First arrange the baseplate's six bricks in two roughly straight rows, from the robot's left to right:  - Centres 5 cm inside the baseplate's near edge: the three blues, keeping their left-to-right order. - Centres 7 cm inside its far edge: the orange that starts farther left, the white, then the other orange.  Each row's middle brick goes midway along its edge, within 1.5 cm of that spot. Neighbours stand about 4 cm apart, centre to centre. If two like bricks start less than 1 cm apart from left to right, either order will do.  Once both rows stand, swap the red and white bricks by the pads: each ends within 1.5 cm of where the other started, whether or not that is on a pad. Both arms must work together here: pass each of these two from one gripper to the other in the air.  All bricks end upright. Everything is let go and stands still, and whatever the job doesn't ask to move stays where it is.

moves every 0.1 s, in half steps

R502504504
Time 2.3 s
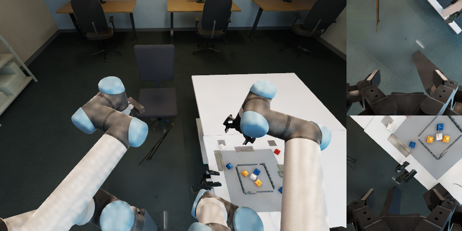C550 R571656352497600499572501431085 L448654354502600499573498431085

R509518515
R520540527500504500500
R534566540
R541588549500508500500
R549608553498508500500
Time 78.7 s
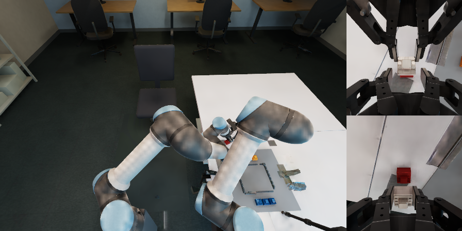C550 R607744412463591483541500409029 L599742408546586521541500409047

R529468514 L484474493
R543456521 L481464491
R537462518 L484472493
R520480507 L494488498
R506492502
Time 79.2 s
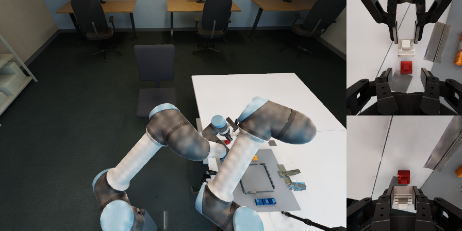C550 R612739414462591483541500409029 L597737407546586521541500409047

R504492502
R504494502
R504494500
R502496500
hold
hold
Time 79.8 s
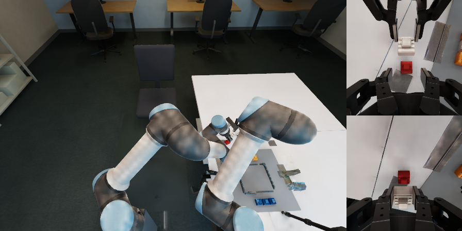C550 R613738414463591483541500409029 L597737407546586521541500409047

hold
R518504499500508500490
R568514496500528498490
R639530488500558498490
R702544472500584496490
R746552447500602498490
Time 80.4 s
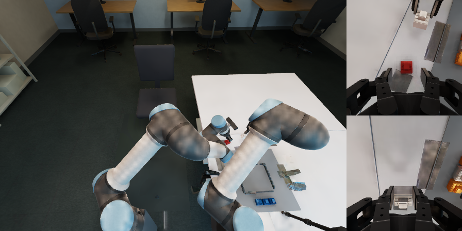C550 R639743411461592498505500400029 L597738407546587521541500409047

R763554422500608500490
R758552399502608502490
R729548392502598504490
R681538397502580504490
R615526427502552504490
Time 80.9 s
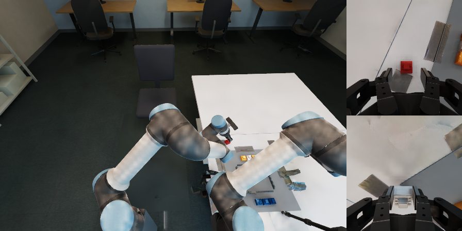C550 R689753390469592526436500423029 L597738407546587521541500409047

R550514465500524502490
R510508493
R498506502
R498506502
R498506500
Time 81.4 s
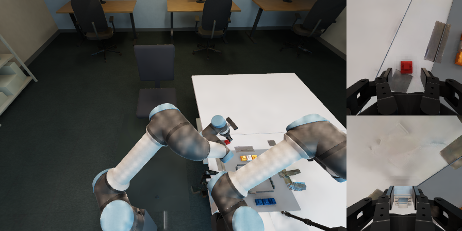C550 R693753387471592528431500427029 L597738407546587521541500409047

R498504500
hold
hold
R500512502
R500520502
R500528500
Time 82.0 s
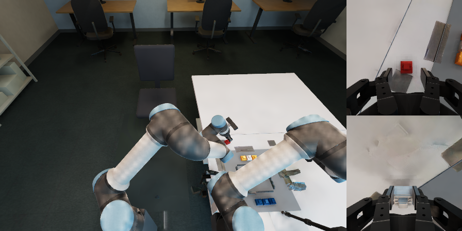C550 R693756387470591528431499427029 L597738407546587521541500409047

R500526500
R500518500
R500508500
R502502500
hold
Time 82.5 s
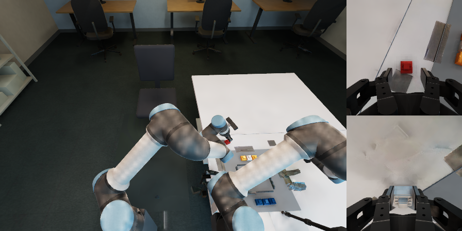C550 R693759387470591528431499428029 L597738407546587521541500409047

hold
hold
R500500500502498500518
R500498500502500500518
R500498500500500500518
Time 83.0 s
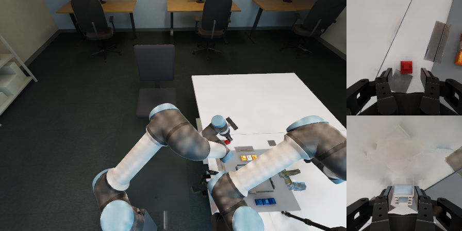C550 R693759387470591528431500427041 L597738407546587521541500409047

R500498500500500500511
R502492498
R504486496
R515452485
R525424477
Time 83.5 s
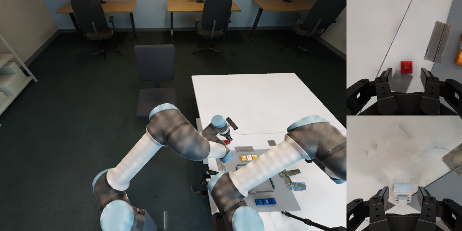C550 R694755386470591528432500427047 L597738407546587521541500409047

R536394468500500500538
R540386466500500498538
R527420478500500498536
R515462491500500498524
R502494500500500500513
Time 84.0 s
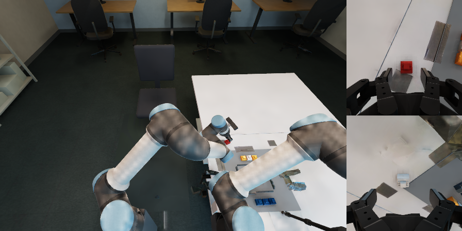C550 R700739381470591528432500427084 L597738407546587521541500409047

R502496498
hold
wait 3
L502510500
L506520502
L508528502
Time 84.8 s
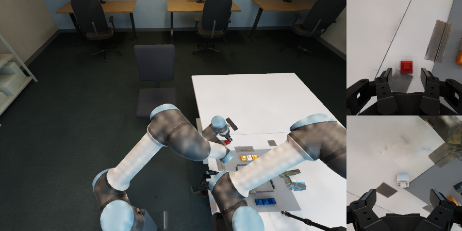C550 R700739381470591528432500427085 L597740407546587520541500409047

L510528503
L508528500
L510528503
L508528500
L510528501
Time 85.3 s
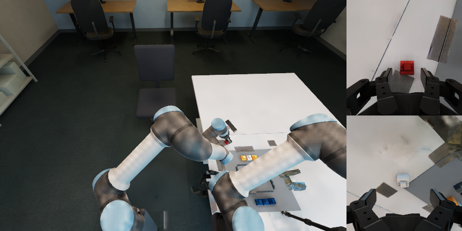C550 R700739381470591528432500427085 L598746408546587520541500409047

L508528498
L510528501
L508528498
L508528498
L506528498
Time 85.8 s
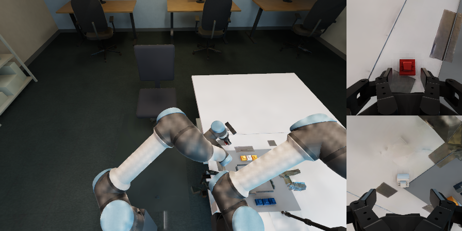C550 R700739381470591528432500427085 L599753408546587520541500409047

L504528498
L504528496
L504528496
L504518498
L504508498
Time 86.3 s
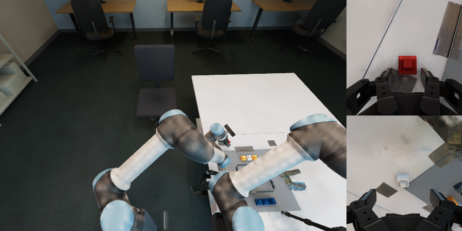C550 R700739381470591528432500427085 L599759408546587520541500409047

L504500498
L504500498
hold
hold
L500500498500500500460
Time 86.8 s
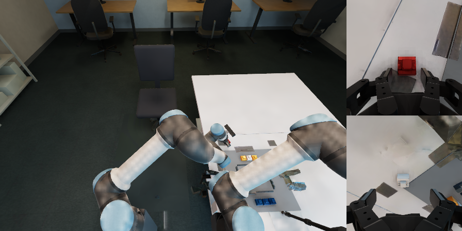C550 R700739381470591528432500427085 L600759408546587521541500409046

L500500498500500500460
L500500500500500500460
L500498500500500500470
L500494500500500500471
L498492500500500500471
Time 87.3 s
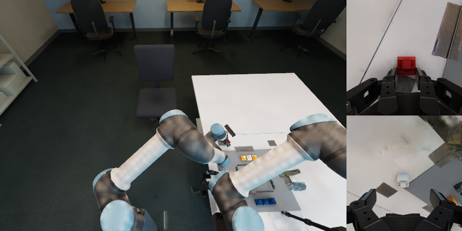C550 R700739381470591528432500427085 L600759408546586521541500409029

L477472483
L456456465
L439440452
L439438454
L460456472
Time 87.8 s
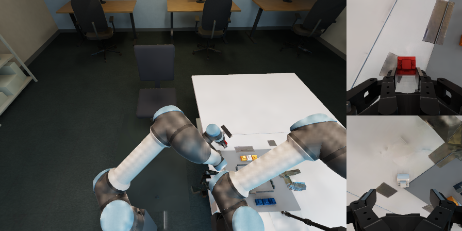C550 R700739381470591528432500427085 L589750400545587520541500409029

L485476489
L502494500
L502496500
L500496500
L500496500
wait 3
L498506498
L494516496
L490526493
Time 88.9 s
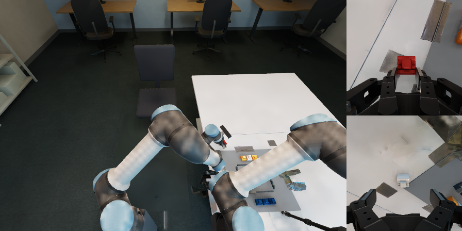C550 R700739381470591528432500427085 L588749399546586521541500409029

L490532491
L490534493
L492536494
L494536496
L496538498
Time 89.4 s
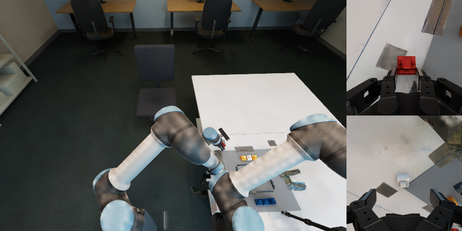C550 R700739381470591528432500427085 L587755398546586521541500409029

L496528498
L498516500
L498508500
L498508500
L498508500
L498508500
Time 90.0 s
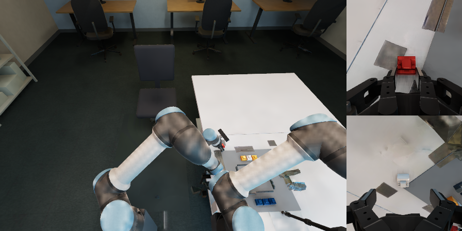C550 R700739381470591528432500427085 L587758398546586521541500409029

L498506500498500502518
L498502500500500502518
L500500500500500500518
L500496502500500500510
L498490498
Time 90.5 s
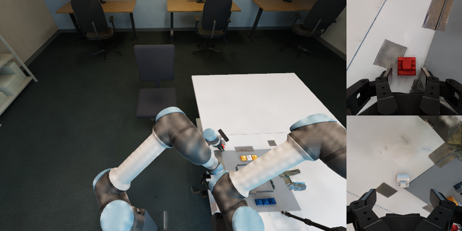C550 R700739381470591528432500427085 L587758398545587520541500409047

L492486498
L477454491
L463428484
L449400477500500498538
L445392477500500498538
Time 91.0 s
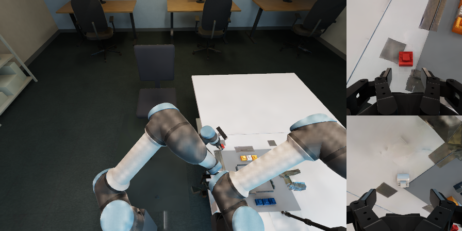C550 R700739381470591528432500427085 L580746394545587520541500409055

L463426486500500500536
L482464495502500500524
L500498502500500500511
hold
hold
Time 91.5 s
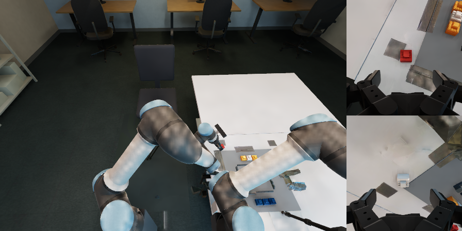C550 R700739381470591528432500427085 L577739393546587520541500409085

hold
hold
hold
hold
hold
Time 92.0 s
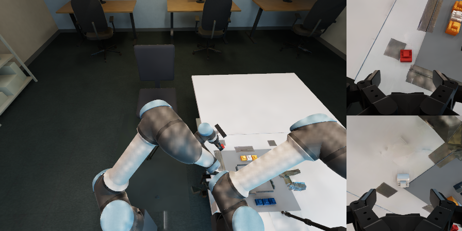C550 R700739381470591528432500427085 L577739393546587520541500409085

hold
hold
hold
hold
hold
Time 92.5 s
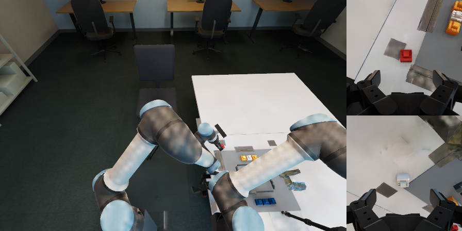C550 R700739381470591528432500427085 L577739393546587520541500409085

hold
hold
hold
hold
hold
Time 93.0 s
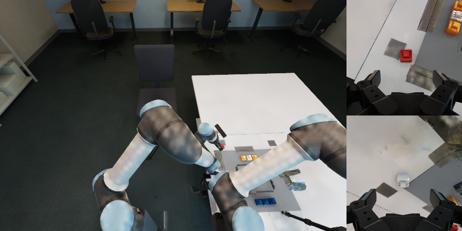C550 R700739381470591528432500427085 L577739393546587520541500409085

done
